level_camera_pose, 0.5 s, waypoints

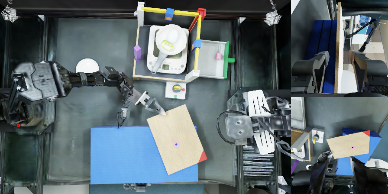R 261 551 -29, -32 95 -6, 14 -1 -99, 45. L 85 758 -6, 77 8 -63, 6 -100 -6, 37. Camera 848, 2 100 8, 100 -2 0
R565638243468595494514499401045 L521689248577508437506400494037

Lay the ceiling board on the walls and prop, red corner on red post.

L527690244578509437507400494038
